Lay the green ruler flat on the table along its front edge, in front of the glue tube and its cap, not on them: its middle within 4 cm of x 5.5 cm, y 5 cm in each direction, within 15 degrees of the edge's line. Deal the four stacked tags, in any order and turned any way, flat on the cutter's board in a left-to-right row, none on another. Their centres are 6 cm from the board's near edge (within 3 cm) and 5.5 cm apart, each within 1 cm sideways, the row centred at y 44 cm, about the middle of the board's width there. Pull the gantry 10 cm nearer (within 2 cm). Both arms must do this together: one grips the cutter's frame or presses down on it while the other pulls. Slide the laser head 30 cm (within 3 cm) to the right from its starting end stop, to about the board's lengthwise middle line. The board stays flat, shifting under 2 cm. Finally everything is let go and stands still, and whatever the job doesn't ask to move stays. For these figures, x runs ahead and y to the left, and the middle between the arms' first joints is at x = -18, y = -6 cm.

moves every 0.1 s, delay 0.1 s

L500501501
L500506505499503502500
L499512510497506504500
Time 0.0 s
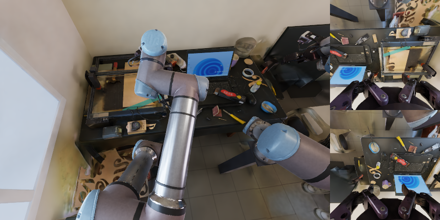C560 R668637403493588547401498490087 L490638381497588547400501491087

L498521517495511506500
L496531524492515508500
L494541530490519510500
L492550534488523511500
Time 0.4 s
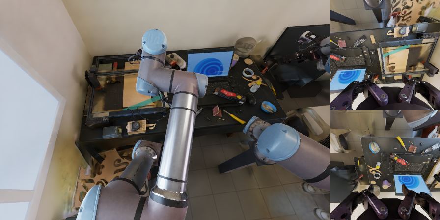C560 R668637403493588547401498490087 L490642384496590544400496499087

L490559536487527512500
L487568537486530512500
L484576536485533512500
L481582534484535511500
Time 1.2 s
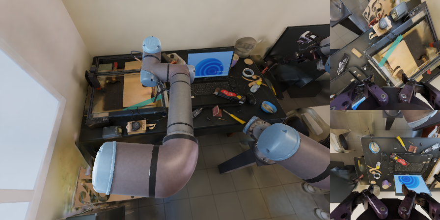C560 R668637403493588547401498490087 L483675401495597523415484550087

L475590510484535503500
L476586506485533502500
L478581501487530500500
L480573498489527499500
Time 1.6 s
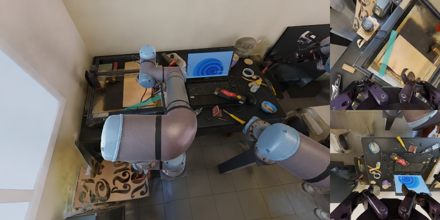C560 R668637403493588547401498490087 L477697404497599511434490574087

L483563496490523498500
L486551496492519498500
L490537496494514499500
L494524497496509499500
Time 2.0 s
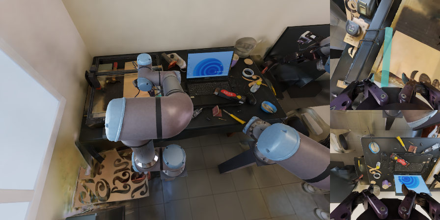C560 R668637403493588547401498490087 L472712403499600502450498587087

L497514498498505499500
L498507499
L499504500
hold
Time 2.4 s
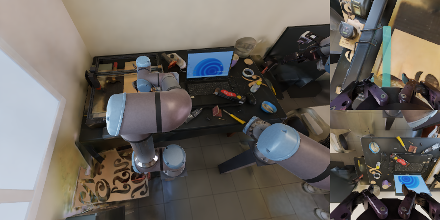C560 R668637403493588547401498490087 L471717403500600500455500589087

hold
hold
hold
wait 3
L500504500500500500465
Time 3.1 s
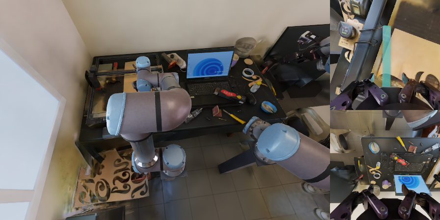C560 R668637403493588547401498490087 L471717403501600500456500590087

L500508500500500500465
L500514499500500500465
L500519499
L500517499500500500476
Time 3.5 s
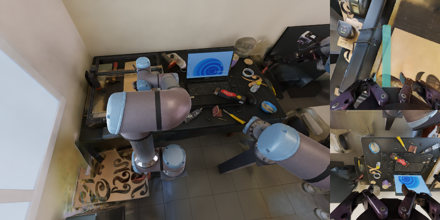C560 R668637403493588547401498490087 L471719403500600500456500590070

L500518499500500500490
L500517499
L500517499
L500517499
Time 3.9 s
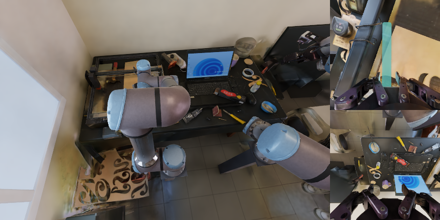C560 R668637403493588547401498490087 L471723403500600500456500590052

L500516499
L500515499
L500513499
L500510499
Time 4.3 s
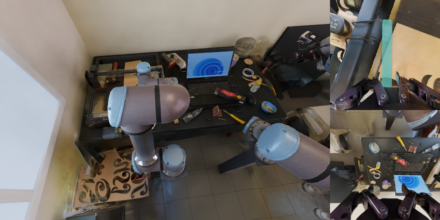C560 R668637403493588547401498490087 L471727403500600500456500590052

L500509499
L500509499
L500508499
L500508499
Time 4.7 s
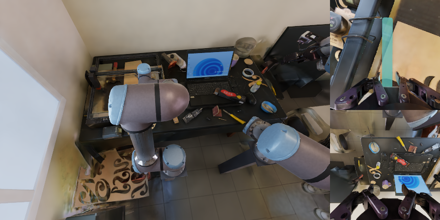C560 R668637403493588547401498490087 L471729402500600500456500590052

L500508500
L500507500
L500506500
L500506500
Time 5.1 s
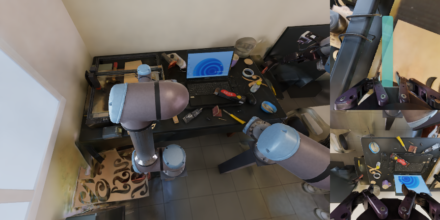C560 R668637403493588547401498490087 L471731402500600500456500590052

L500504499
L500504499
L500504499
L500504499
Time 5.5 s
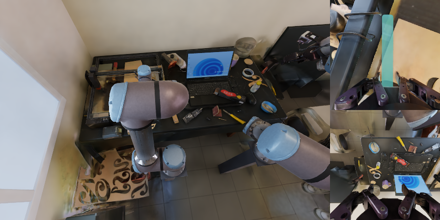C560 R668637403493588547401498490087 L471732402500600500456500590052

L500504500
L500504500
L500504500
L500505500
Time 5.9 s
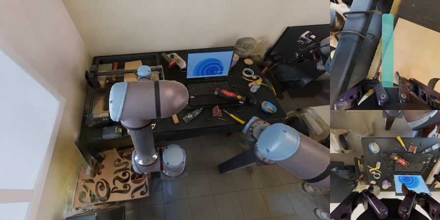C560 R668637403493588547401498490087 L471733402500600500456500590052

L500505499
L500505499
L500504499
L500503499
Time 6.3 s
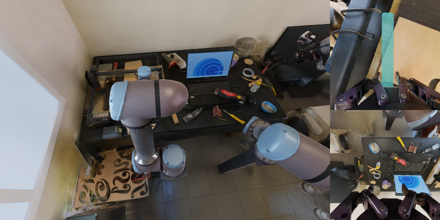C560 R668637403493588547401498490087 L471734403500600500456500590053

L500503499
L500503499
L500503499
L500503499
L500503499
L500503499
L500503499
L500503499
L500503499
L500503499
L500503499
L500503499
L500501499
L500500499
L500499499499500501491
L500498499499500501491
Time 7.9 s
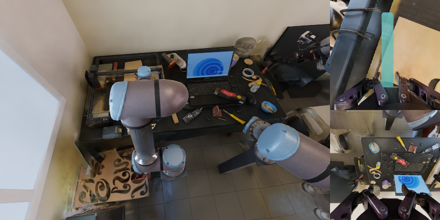C560 R668637403493588547401498490087 L471734403501600500456500590053

L500498499500500500460
L500498499500500500460
L501496498500500500460
L501494498500500500460
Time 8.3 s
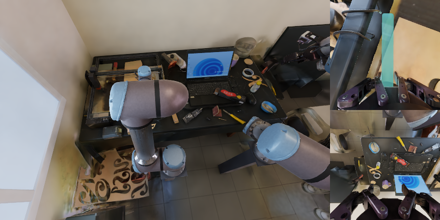C560 R668637403493588547401498490087 L471734402500600500456500590041

L501495499500500500462
L501496499500500500462
L501497499500500500462
L501498500
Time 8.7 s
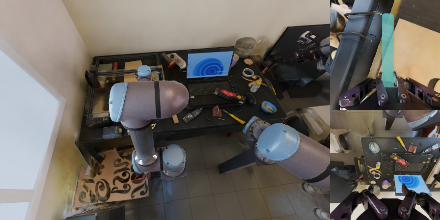C560 R668637403493588547401498490087 L471733402500600500456500590038

L501498500
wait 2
L499495501
L499491501
L495488505
L492486509
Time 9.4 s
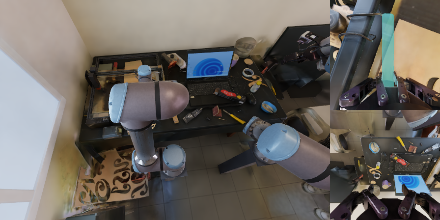C560 R668637403493588547401498490087 L471731402500600500456500590038

L492489509
L489490511
L488492513
L489494511
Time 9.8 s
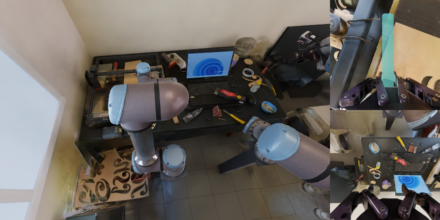C560 R668637403493588547401498490087 L470728404500600500456500590038

L488494512
L487493513
L489494510
L490490509
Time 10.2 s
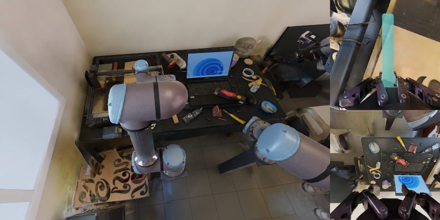C560 R668637403493588547401498490087 L467726407500600500456500590038

L492487508
L494489506
L495485504
L497482503
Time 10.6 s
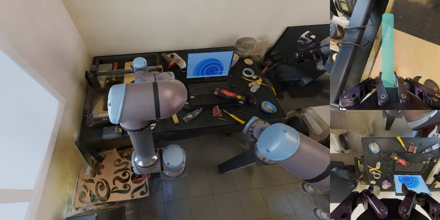C560 R668637403493588547401498490087 L465724409500600500456500590038

L498484502
L498482501
L499481501
L499484500
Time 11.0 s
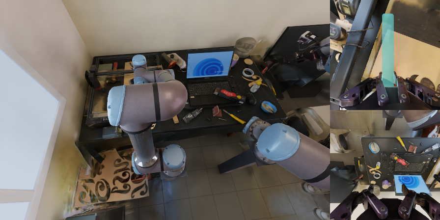C560 R668637403493588547401498490087 L465720409500600500456500590038

L499482500
L499481500
L499484500
L499482500
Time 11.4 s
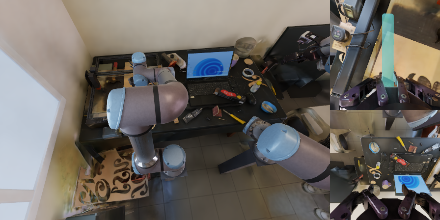C560 R668637403493588547401498490087 L465715409500600500456500590038

L499481501
L499484501
L499484501
L499484501
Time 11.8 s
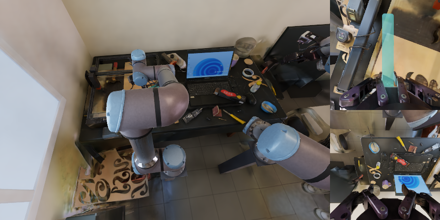C560 R668637403493588547401498490087 L465711409500600500456500590038

L499487500
L499491500
L499495500
L499497500
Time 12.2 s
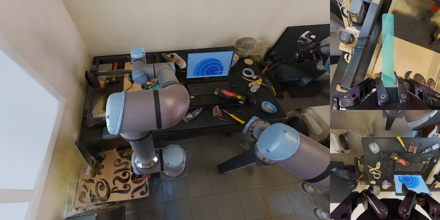C560 R668637403493588547401498490087 L465708409500600500456500590038

hold
hold
hold
hold
